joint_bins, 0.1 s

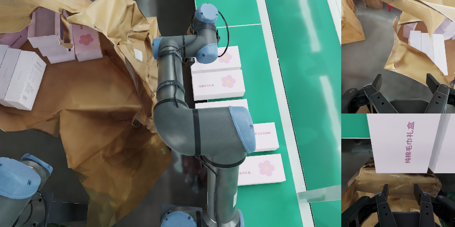R joints -82 -125 -83 -63 105 88, 690 -265 80, -4 26 -97, -98 -17 0, 53. L joints -24 -66 -102 -88 65 61, 372 540 426, 48 3 -87, 3 -100 -2, 87. Camera 55 -333 1228, 31 9 -95, 10 -99 -6

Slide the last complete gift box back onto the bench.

128 126 127 130 128 128 154 128 128 128 128 128 128 254
